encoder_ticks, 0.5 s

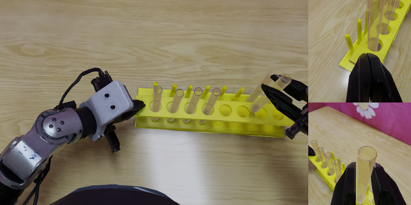R joints -20 -40 -38 -39 25 70 65, 276 -180 217, 67 64 -37, 68 -74 -4, 15. L joints -30 42 -19 -33 -31 56 -26, 268 21 95, 40 -74 -54, -88 -47 -2, 0. Camera 111 -11 715, 26 1 -97, 4 -100 0
1815,1592,1616,1609,2332,2841,2788,15,1711,2523,1828,1669,1695,2685,1749,0

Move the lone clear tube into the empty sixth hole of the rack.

1815,1624,1645,1576,2330,2851,2754,0,1713,2524,1824,1669,1693,2702,1754,0
